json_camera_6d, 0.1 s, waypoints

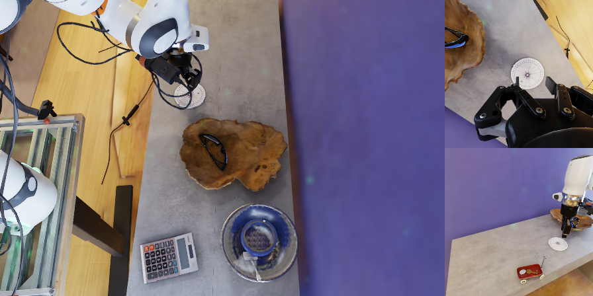R -122 -206 1059, 1 46 89, -74 -59 31, 61. Camera 937, 0 -45 -89
{"arm": {"position": [-0.122, -0.206, 1.059], "rotation": [-0.668, 0.664, -0.336, -0.744, -0.592, 0.309], "gripper": 0.061}}

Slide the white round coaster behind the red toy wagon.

{"arm": {"position": [-0.148, -0.182, 1.041], "rotation": [-0.668, 0.670, -0.324, -0.744, -0.596, 0.302], "gripper": 0.061}}
